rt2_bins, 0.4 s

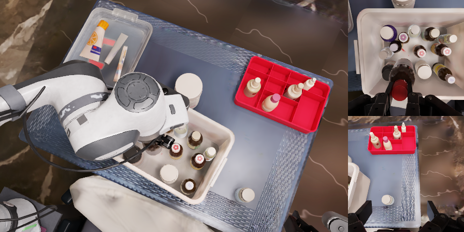R 351 -409 395, 48 1 -88, -2 -100 -2, 88. L 393 13 308, -2 0 -100, -11 -99 0, 25. Camera 276 -107 1113, 24 10 -97, 40 -92 0

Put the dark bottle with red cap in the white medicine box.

0 128 128 128 128 128 128 0 128 128 101 128 128 128 254
